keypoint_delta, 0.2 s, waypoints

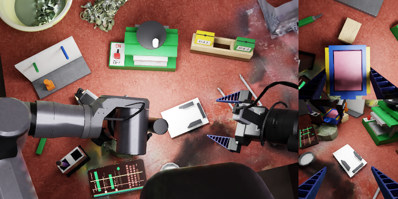R 182 1016 187, -82 54 22, 26 1 96, 102. L -122 1047 191, -34 91 24, 59 1 81, 86. Camera 1120, 0 97 23, 100 0 0

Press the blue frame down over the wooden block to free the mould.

R500500500499500495501500504 L458501519501499475529501559
